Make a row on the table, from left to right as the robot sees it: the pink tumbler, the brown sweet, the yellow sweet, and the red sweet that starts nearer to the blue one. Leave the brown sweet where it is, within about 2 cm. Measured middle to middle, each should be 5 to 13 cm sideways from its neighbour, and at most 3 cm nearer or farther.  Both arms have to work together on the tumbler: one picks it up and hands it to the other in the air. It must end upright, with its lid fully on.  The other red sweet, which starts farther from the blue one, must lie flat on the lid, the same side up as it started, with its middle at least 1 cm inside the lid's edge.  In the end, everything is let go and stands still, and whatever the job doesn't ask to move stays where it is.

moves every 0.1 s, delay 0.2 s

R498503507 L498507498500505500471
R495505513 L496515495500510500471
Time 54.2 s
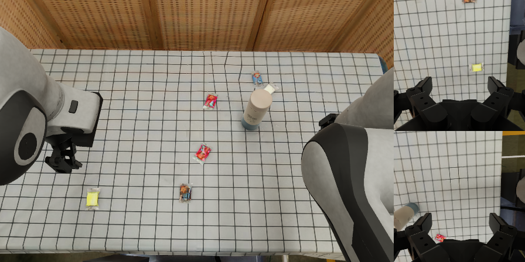C569 R567646286500600497493497400085e559558170 L440643294499600499493499400085e434560176

R492508523 L492525493500515500475
R490509527 L491529492501518499484
R490510528 L491530491501519499495
R490510527501499500500 L491530491501519499500
R490509527 L491529491500519500500
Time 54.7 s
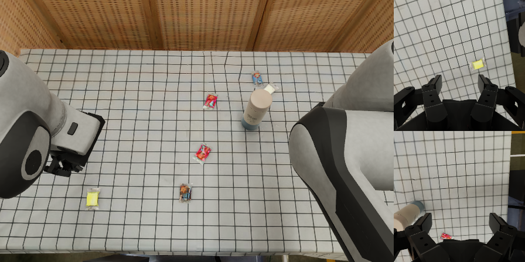C569 R564649295500600497493497400085e560555180 L437654291499600499469499405056e432560176

R490509527 L490529492500519500500
R490510528 L491530492500519500500
R491510528 L491530492500519499500
R490510527 L491530492500519499500
R490509527500499501500 L490530492501518500500
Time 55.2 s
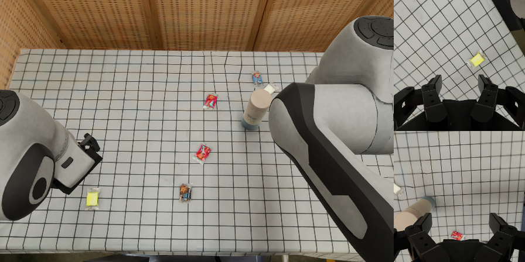C569 R559654308501600498494498400085e560551196 L432669286499600499437498422056e428560176

R490510528 L491530492501519500500
R491510528 L491531492500519499500
R491510527 L490530493500519499500
R490509527501500500500 L490530493500519500500e403530506
R490509528 L491533491501521500500e405540501
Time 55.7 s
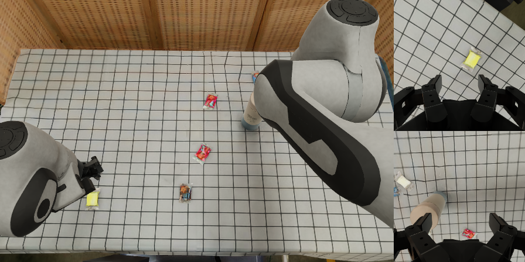C569 R554660322500600498495498400085e560551212 L428684281499600499414499448056e422559181

R492509526 L489538488500523499500e424536505
R495506517 L492532491500517499500e451525508
R497504513500499499500 L494526493500514499500e472514509
R496503512 L494517496501511500500
R495505514 L494513497501508500500
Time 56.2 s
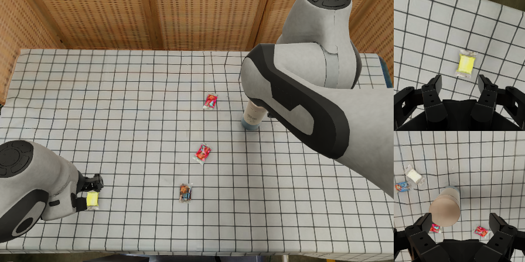C569 R550664333500600499495499400085e560553225 L424697277500600499403500475056e394569183

R497505512 L496512497500506500500e500495511
R499503508 L498509498500505500500e503493513
R498502507 L496508499500505501500
R498503507 L497507499500505500500
R498503508 L497507499500504500500
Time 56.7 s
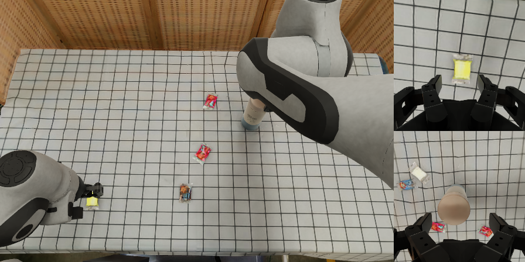C569 R548666338500600499496499400085e559555229 L422703275500600500401500489056e391570187

R499502507 L497507499500504500500
R498502506 L497506499500503500500e495502505
R499501503 L498503500e495503501
L498501501
hold
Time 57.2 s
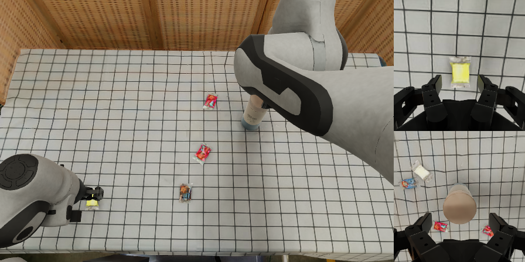C569 R547667341500600499496499400085e559556232 L422706275500600500400500495056e390569190

hold
hold
R501515500 L499511500
R501527500 L499519500
R501533501 L500521502500499501500
R500524501 L500515503
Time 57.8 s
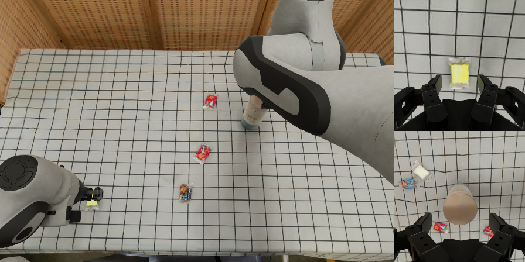C569 R547670341500600499496499400085e559556233 L421708274501600500400501496056e389569193

R500514501 L500510501
R500512500 L499506500500499499500
R500513500 L499503500
R500510500 L500503501
R500508500 L501503501
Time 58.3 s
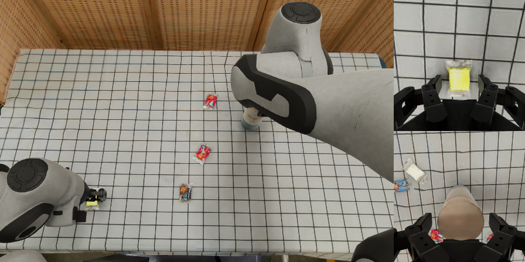C569 R548680341500600499496499400085e559558239 L421714275500600499400500494056e387568205

R500507501 L501503501e494505500
R501508501 L501502501e494505499
R501508500 L500502500
R500506500 L499502501501499500500
R500503500
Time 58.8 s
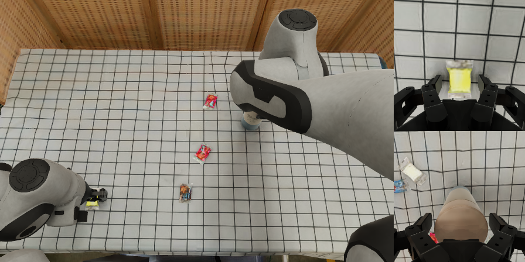C569 R548684341500600499496499400085e559559241 L421716275500600499400500494056e386569206

hold
hold
hold
R500500500501500500460 L501499500500500500460
R500500500501500500460 L501499500500500500460
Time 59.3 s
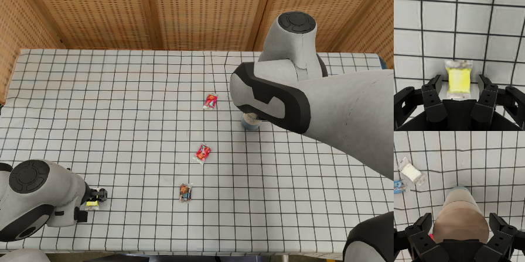C569 R548686341500600499496499400085e559560242 L421716275500600500400500494056e385569206

R500499499501500500460 L501499500500500500460
R500499500500500500460 L500498499500499500460
R500498500500500500460 L499499498499500500461
R500499500500500500460 L499499499499500500461
R500499500500500500460 L500489499500500500462
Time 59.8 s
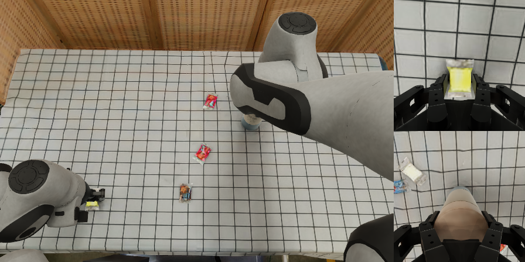C569 R548685341500600500496500400060e559560241 L422715275500600500400500493038e386569204

R500498500500500500460 L500481499
R500496500 L511476497500496500490
R500494500 L523477498499492500490
R500494501 L527480500499492501490
R499495501 L528489501499490501490
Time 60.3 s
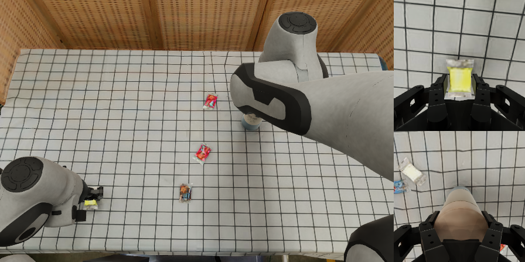C569 R548685341500600500496500400060e559559241 L424708275501600501401501489038e389569197

R499495500 L531498501500487500490
R499495500 L532502502500488501490
R500494500 L534501503500489502490
R500495500 L534500503500487500490
R500494500 L532500502500488500490
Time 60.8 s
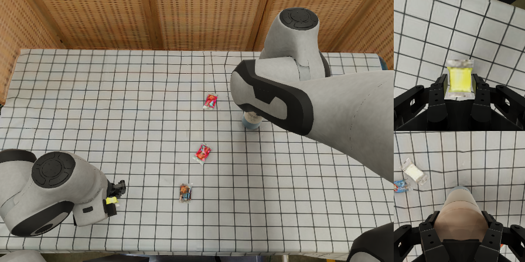C569 R548682341500600500496500400060e559559240 L441704275500600500405500469038e373584197

R499494500 L532501502500488501490
R499494500 L533501502500487501490
R499495500 L533501502500489500490e509494547
R499495500 L533501502499489500490e511496545
R499494501 L532501502499487500490
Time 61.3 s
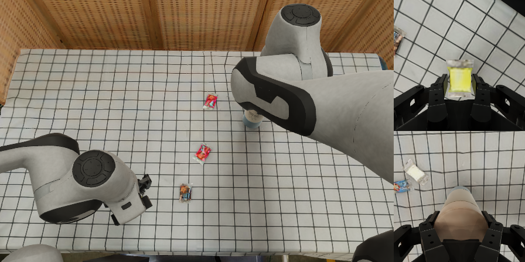C569 R548680341501600500496500400060e559558238 L458704276500600500415500448038e375580219

R499494501 L533500503500488501490
R499494500 L533501503500488501490
R499495500 L534501502500487500490
R499495500 L532501502500488500490
R499495500 L532501502500488501490
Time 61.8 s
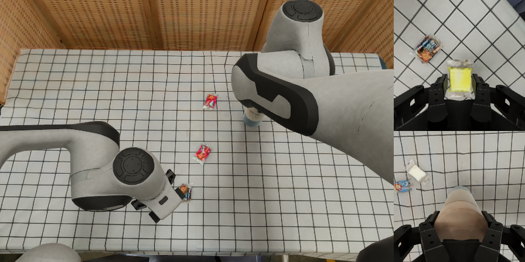C569 R548678341501600500496500400060e559558237 L475704277500600500429500429038e384577240

R499494500 L533501503500487501490
R499494500 L533501503500489500490
R499494500 L533501502500489500490
R499495500 L533501502500487500490
R499495500 L532501503500488501490
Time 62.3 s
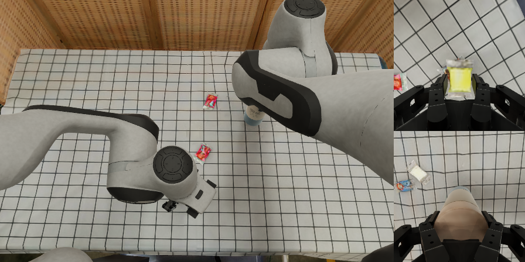C569 R548675341501600500496500400060e559557236 L493704278500600500447500416038e398575256

R499495500 L534502502500488501490
R499494500 L532503503500488500490
R499495500 L529504503500490500490
R499496500 L518503501500493500490
R499497500 L510509501500496501490
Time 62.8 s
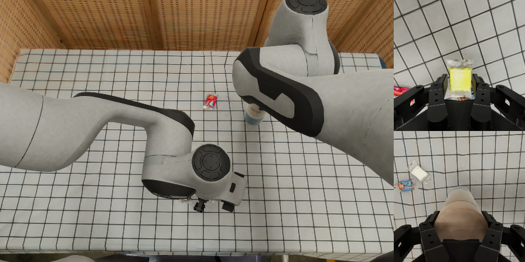C569 R548673341501600500496500400060e559557235 L510705279500600500467500406038e413575266

R499496501 L504513501
R499495501 L505515502500498500490
R499496500 L507511501
R499497500 L504509501
R499498500 L502507501
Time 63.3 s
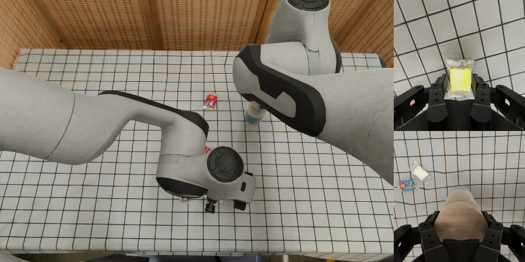C569 R548672341501600500496500400060e559557234 L515710279500600499473499404038e421578271

R499497500 L501507501
R499497500 L500507501
R499497500 L501508500
R499498500 L501506501
L501503501
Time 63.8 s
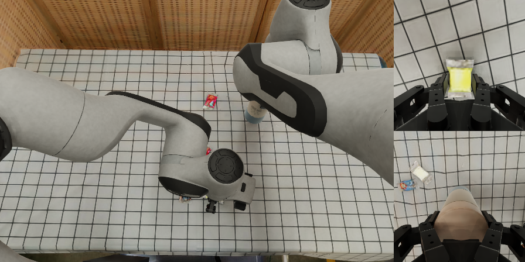C569 R548671341501600500496500400060e559556234 L515713279500600499473499404038e422580274

Le497504503
Le496504502
hold
hold
hold
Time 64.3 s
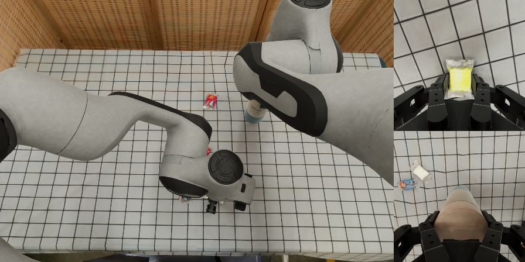C569 R548671341500600500496500400060e559556234 L515715279500600499473499404038e422581275

hold
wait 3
R499500496 L500500500500499500540
R498500493 L500500500500499500540
R496500486 L500488500500499497540
R494500483 L500476500499499495539
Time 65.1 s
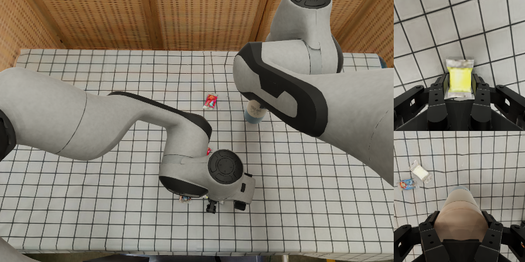C569 R548671340500600500496500400060e559556233 L515715280500600500474500403042e421581274

R492501477 L499472505498498488529
R491501472 L498478509497498483520
R491501470 L499485510496497480510
R491500470 L499487509496497481500
R491500471 L503486510497497481500
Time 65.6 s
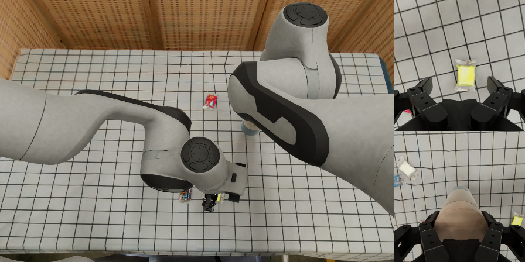C569 R544670329500600499496499400060e559553224 L516704283519598498477502403084e409580269

R491501471 L502487511497497481500
R491501471 L501488511497498481500e460533494
R491501471 L500488511496498480500
R490500471 L501487510496497480500
R490500471 L501487511497497481500
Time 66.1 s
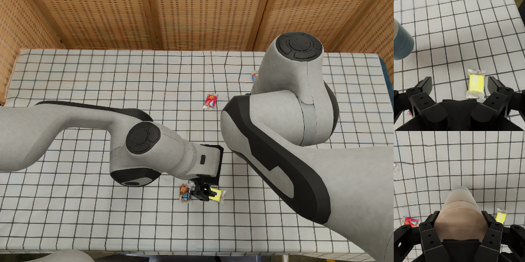C569 R540670313500600499496499400060e558551211 L517697289552585495484504401085e388593265

R484500475 L501486510497497481500
R479501478 L502486511496498481500
R472501489 L500487511496498480500
R473501496 L500489510497498482500
R483500501 L500494506498498489500
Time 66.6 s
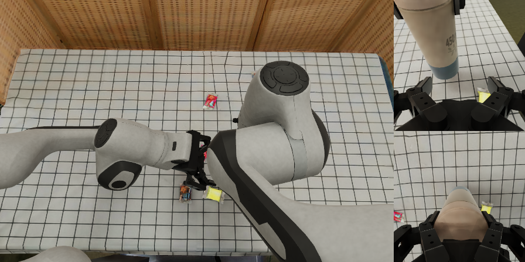C569 R531670300500600499496499400060e558551200 L518689295579561494491503400085e372616259

R486501502 L501495505498499491500
R486501502 L502493506498499491500
R482501502 L501493507498499490500e496523491
R486500502 L499497503498499492500e497512494
R493500501 L500497502499499496500
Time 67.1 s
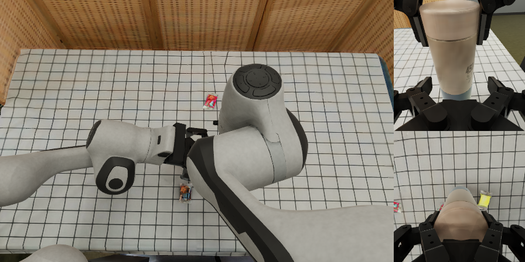C569 R522670300500600500496500400060e557551201 L518684299590543495494501400085e365635252

R494500501 L501498501499500497500
R492501501 L501499502499500497500
R491501501 L500499503499499495500e500506498
R491501501 L500499502499499495500e500503499
R492501501 L500499501499499496500
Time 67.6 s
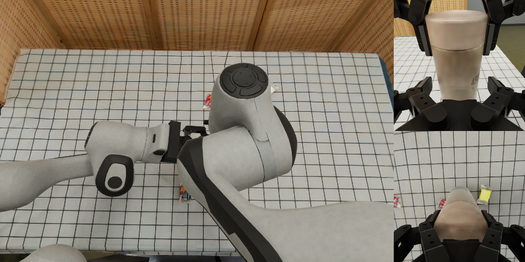C569 R518670300500600500496500400060e556551203 L518682300594535496495500400085e364640249

R494500501
R498501501
hold
hold
hold
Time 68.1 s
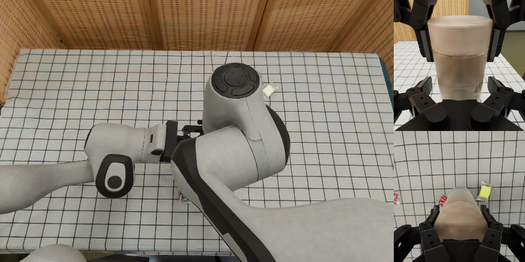C569 R515670300500600500496500400060e555551204 L518681301595531497497500400085e364641248

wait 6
L501500501500500500460
L501500501500500500460
L501500500500500500460
L501499500500500500460e501490505
L500499500500500500460e501490504
L500499500500500500460
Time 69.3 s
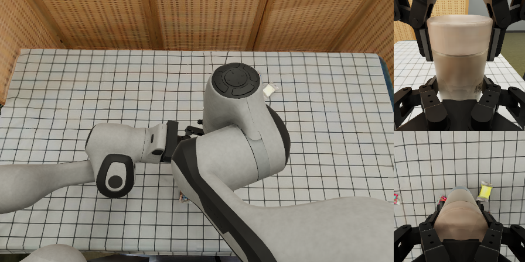C569 R515670300500600500496500400060e555551204 L518682301595531496496500400061e364641249

L500499500500500500460
L500499500500500500460
hold
hold
R500499500500500500525
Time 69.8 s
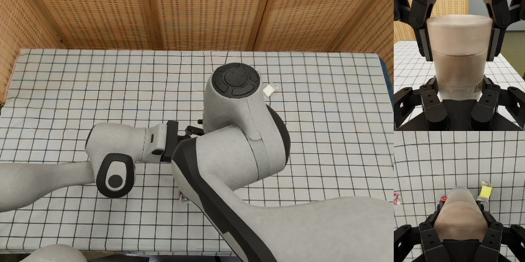C569 R515670301500600500496500400060e555551204 L518682301595531497496500400060e364639250

R500499500500500500525
R500499499500500500525
R500499499500500500518 L500500500
R513497499500500500510 L495501497e498492496
R527495499 L490502495e494491490
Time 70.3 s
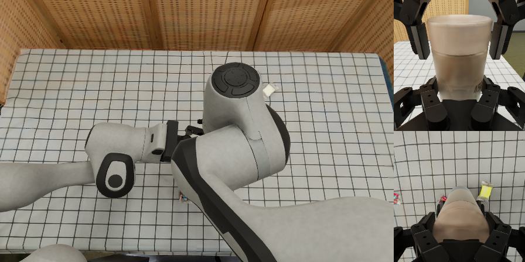C569 R515670301500600500496500400079e556551203 L518681301595531497496500400060e364639249

R536494499 L482502492
R534495499500498500500 L477501491
R517505512500491500500 L476501489
R505515526500484500500 L478501489
R497515523500489500500 L488500493e494496483
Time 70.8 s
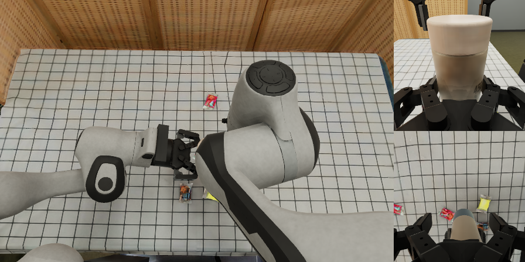C569 R528668301500600500499500400085e557551200 L511682298595531497497500400060e360636242

R496514522499490500500 L489501494e496494485
R495511524501486500500 L486501493
R495512522500490500500 L486500494
R496517523500489500500 L483500493
R495514525500485500500 L484501492
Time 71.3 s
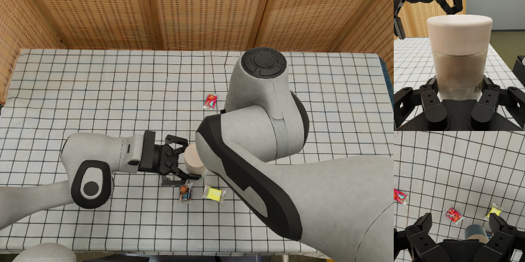C569 R526675312500600500522500402085e556552214 L503683294595531497497500400060e357634230

R494511522500489500500 L488501494
R496516523500489499500 L485500493e498492478
R496515525501485499500 L484501491e498490476
R495513521500490500500 L487501493
R495515523499490500500 L485500493
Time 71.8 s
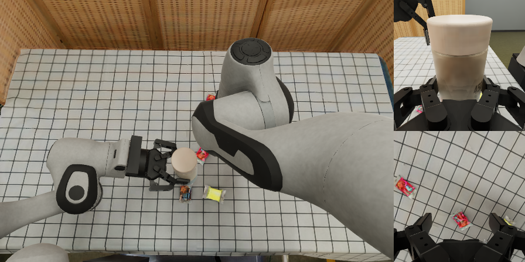C569 R524682323500600500544500410085e554555229 L496683291595531497497500400060e355633218

R495514526501485500500 L484501492
R495512522500489500500 L486501494
R495516522500489500500 L485501492
R495515525500485500500 L486502491
R495512522500489500500 L487503493
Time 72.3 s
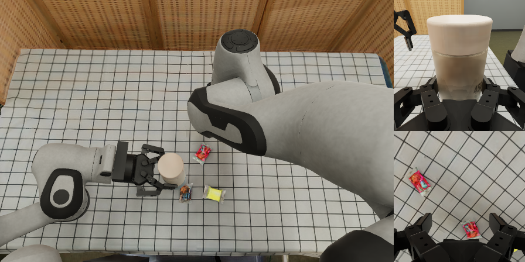C569 R521690334500600500562500422085e553561243 L488684288595531497497500400060e355631206

R496516523500489500500 L485503493
R495514525500485500500 L485503492e504493480
R494512522500490500500 L487504494e503493485
R496514521500490500500 L487504493
R497511519500488499500 L489503493
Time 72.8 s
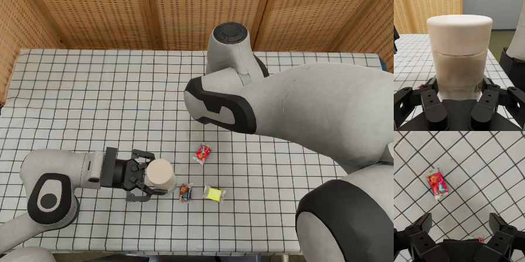C569 R518697346500600500579500438085e552568253 L481686285595531497497500400060e357629196

R494512521500489500500 L487504494
R498510514499494500500 L491503496
R499506510500495500500 L495502497
R499504509500494500500 L496502497
R497507511500495500500 L493503496
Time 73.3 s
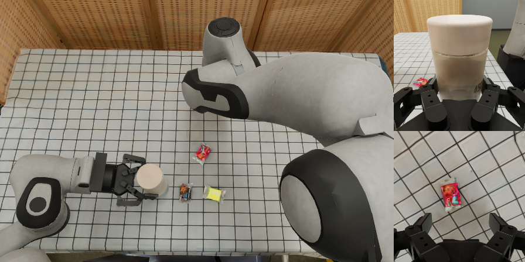C569 R516703354500600500588500452085e551575262 L476687282595531497497500400060e359627189

R499508510500496500500 L493503496
R500505508500496500500 L495502497
R500502505 L498501498
R499503505500497500500 L497501498
R499504506500496500500 L496502498
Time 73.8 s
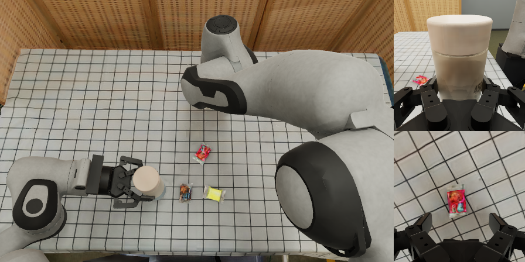C569 R515705358500600500591500459085e551579265 L474688281595531497497500400060e360626187

R499505507500496500500 L494502497
R500504506 L496502498
R501501503 L498501498e501505495
Le500506497
hold
